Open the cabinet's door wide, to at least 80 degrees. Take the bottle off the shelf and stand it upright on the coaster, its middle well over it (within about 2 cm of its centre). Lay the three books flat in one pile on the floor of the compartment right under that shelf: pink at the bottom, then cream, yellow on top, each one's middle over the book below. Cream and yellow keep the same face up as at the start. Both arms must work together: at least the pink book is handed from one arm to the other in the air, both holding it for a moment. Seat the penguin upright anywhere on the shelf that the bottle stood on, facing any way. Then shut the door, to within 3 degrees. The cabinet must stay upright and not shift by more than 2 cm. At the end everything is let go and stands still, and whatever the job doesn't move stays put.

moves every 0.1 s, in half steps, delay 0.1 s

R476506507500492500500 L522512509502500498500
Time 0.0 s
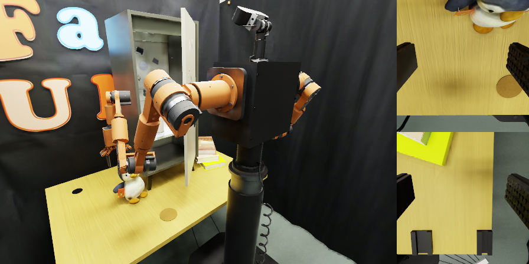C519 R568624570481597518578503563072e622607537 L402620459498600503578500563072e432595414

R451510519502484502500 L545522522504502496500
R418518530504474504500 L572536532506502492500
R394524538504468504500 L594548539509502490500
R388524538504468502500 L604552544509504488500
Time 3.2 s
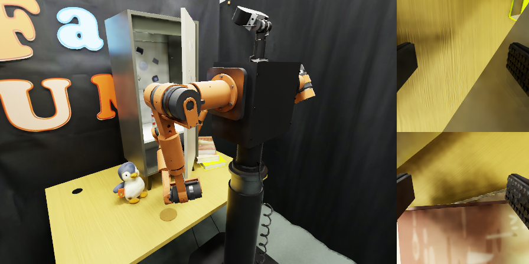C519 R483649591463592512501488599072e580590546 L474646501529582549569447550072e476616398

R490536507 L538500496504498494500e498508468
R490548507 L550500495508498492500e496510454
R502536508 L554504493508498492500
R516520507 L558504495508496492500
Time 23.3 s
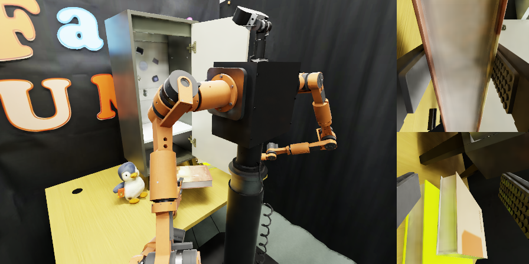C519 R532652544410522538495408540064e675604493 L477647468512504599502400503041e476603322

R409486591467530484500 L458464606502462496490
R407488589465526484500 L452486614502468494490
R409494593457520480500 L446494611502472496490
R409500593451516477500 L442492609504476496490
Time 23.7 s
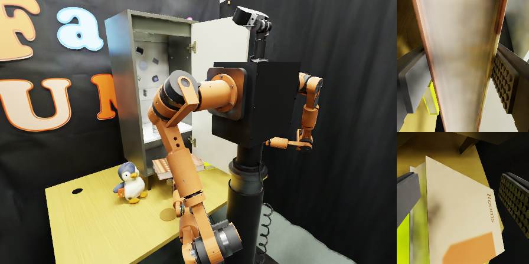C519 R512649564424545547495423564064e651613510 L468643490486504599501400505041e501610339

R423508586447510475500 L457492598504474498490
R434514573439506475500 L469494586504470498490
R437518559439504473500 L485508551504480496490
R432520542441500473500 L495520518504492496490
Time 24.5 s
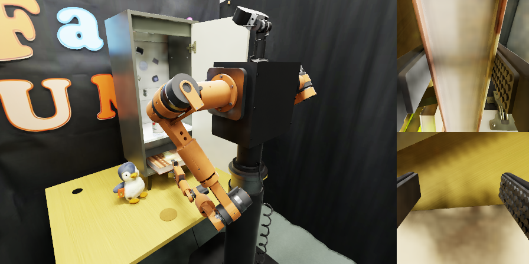C519 R485656586451587503482486597064e595596548 L460646511465500594499400500041e516613368

R504504498 L500504500
R504504498
R504504498
R504504498
R504504500
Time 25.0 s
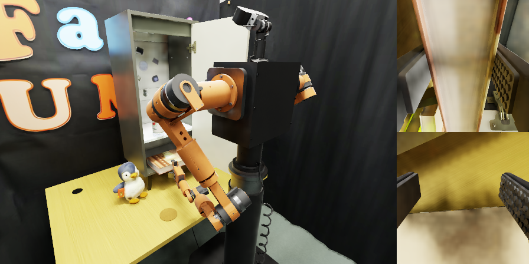C519 R485656586451587503482487597064e594595549 L460646511465500594500400500041e516613368

hold
hold
R496514498498500500507 L500500500500500500522
R492530496498500498507 L500500500500500500522
R490546493500500498506 L500502494500500500521
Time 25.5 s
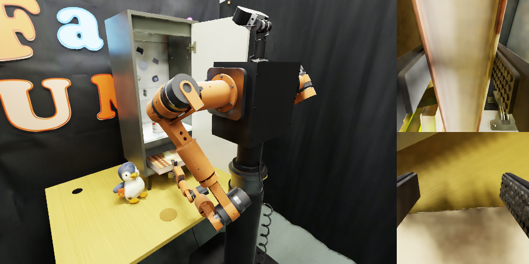C519 R485659585452587502482488598067e593595548 L460647511465500594500400500048e516613368

R486556491 L505502486500500500508
R500548496 L518502457500504500500
R512536501 L528502427500508500500
R530518498500494500500 L526504433498508500500e471496414
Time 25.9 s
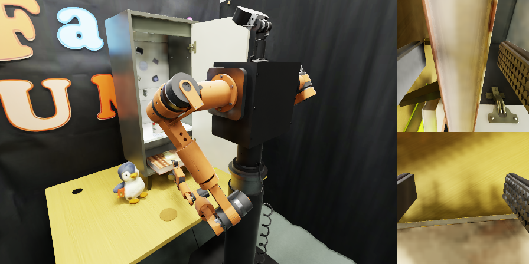C519 R483669584452588502482488597069e592597545 L462647505467500594499400500061e515613362

R544504492500488500500 L521502449500508500500e468498432
R553502491500484500500 L511500473
R557504487500480500500 L502500494
R559504489498480498500
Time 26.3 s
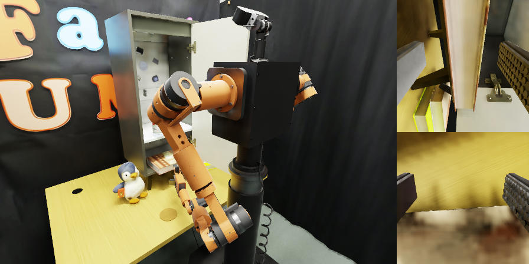C519 R491669582450587497472487595069e599599546 L465648496471500596500400500061e511612350

R561504491498480498500
R558504493500480498500
R558504495500482498500
R554504497500482500500
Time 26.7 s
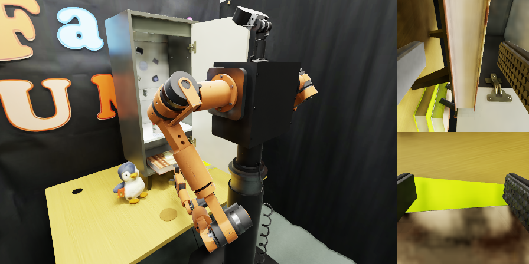C519 R503669580452587490457487589070e608600548 L465648496471500596500400500061e510612350

R552504499498484500500
R540504500498488498500 Le488502493
R528504500500492498500 Le488502493
R508498494
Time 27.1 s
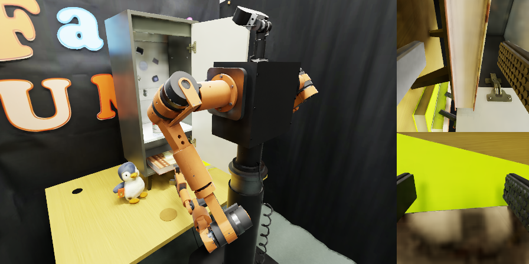C519 R512669580453587484447486583070e614600549 L466648496471501596499400500061e510612350

R492494492
R498458496
R506424502
R531410524
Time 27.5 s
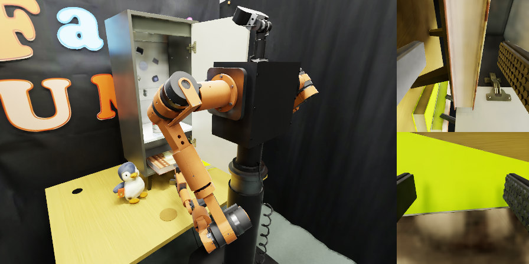C519 R514665578455588483446489583070e616599551 L466648496471500596499400500061e510612350

R552406539
R550426539
R538448530
R521474515
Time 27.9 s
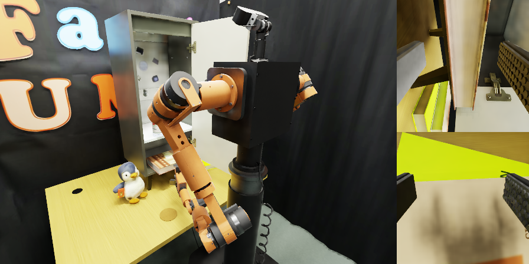C519 R522647586455588483446488583070e621594557 L466648496471500596499400500061e510612350

R506494504 Le492502496
Le490502495
hold
hold
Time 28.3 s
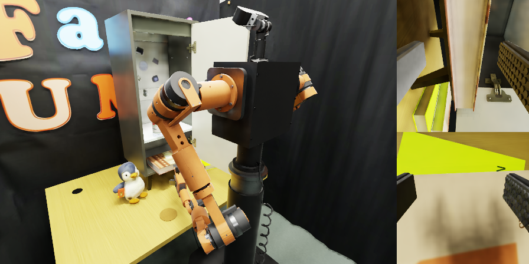C519 R524645587455588484446488583070e622593558 L465648496471501596499400500061e509612349

hold
R508506496508502500495 L500500500500500500460
R516512493516504501495 L500500500500500500460
R531518490530508506500 L500500500500500500460
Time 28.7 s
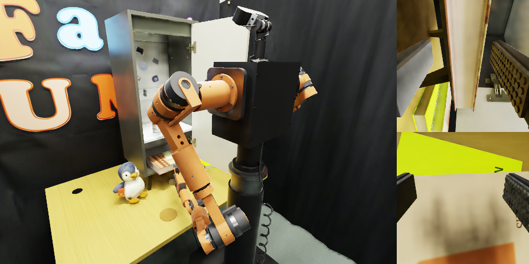C519 R525645586454588488447484583068e626594556 L465648496471501596499400500041e509612349

R539520488540510508500 L500500500498500500470
R547524481542508508500 L508498506498500500488
R547520479542506510500 L513498513496500500500
R553522477539506512500 L519498521494500498500
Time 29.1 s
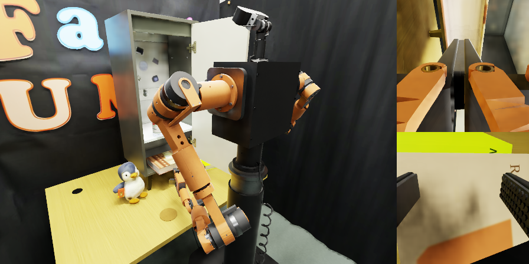C519 R532648583448584517455457578066e645600544 L466647497471502596499400502000e510612350

R557520475539506514500 L526498529492500498500
R557520477539504514500 L528498532492500498500
R557522481537502514500 L528496530492498496500
R551522489533500514500 L518496531494498498500
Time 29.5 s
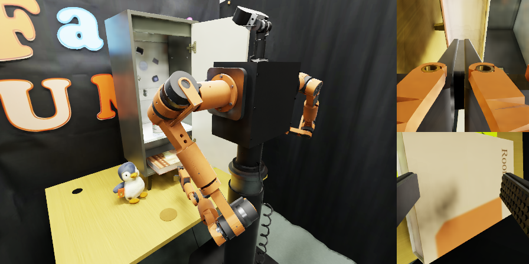C519 R544652580440568543464430562066e668601526 L472647503472508596498400507000e517611355

R546526493529496514500 L510498533494500498500e516498529
R540528496527492513500 L492498534e494506528
R536528500525490511500 L476498535
R534528504523490511500 L466498540
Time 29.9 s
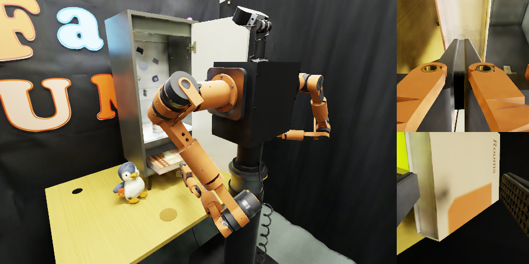C519 R553657579432550554471414543066e681598511 L473647510472512595497401511000e520611362

R530530504521488511500 L461498546
R528530504521486511500 L461498548
R528528508521486513500 L459498548
R500500500500500500500 L500500500
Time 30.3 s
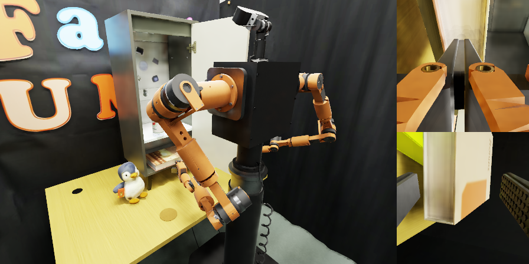C519 R559663581423533554477406525066e684597504 L465646518472511595497401511000e516613370

R500500500500500500500 L500500500500500500500
R506504502508494504500
R506508502
hold
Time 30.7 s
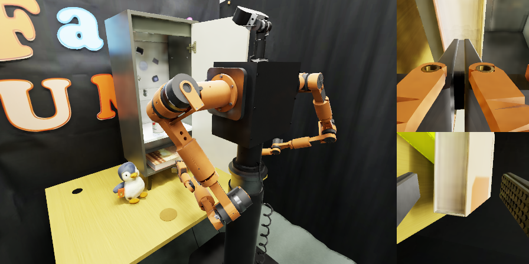C519 R561665580422532553477406523066e683597503 L466646518472511595497401511000e516613369

hold
hold
R506506500502498502500 L498500504
R512512501506494504500 L495500510
R520522503510488507500 L489500517502500498500
